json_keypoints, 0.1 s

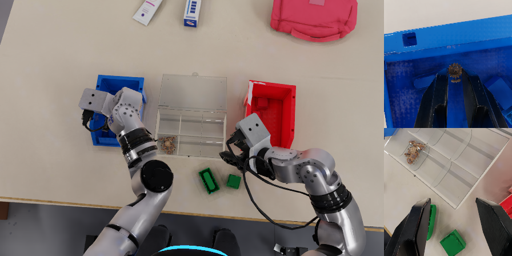R 282 -61 98, 30 60 -75, 65 -70 -30, 44. L 341 251 33, 2 49 -87, 100 -9 -2, 13. Camera 112 6 767, 30 4 -95, 13 -99 0
{"right": {"points": [245.9, -132.9, 187.6, 260.9, -38.8, 107.8, 302.6, -83.9, 88.5]}, "left": {"points": [338.4, 193.0, 137.6, 357.6, 249.8, 32.4, 324.9, 252.9, 33.2]}}

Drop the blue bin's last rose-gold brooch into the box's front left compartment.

{"right": {"points": [245.9, -133.3, 187.5, 260.6, -38.9, 108.0, 302.6, -84.1, 88.4]}, "left": {"points": [340.9, 191.5, 143.5, 357.5, 249.4, 38.9, 332.4, 251.8, 39.3]}}
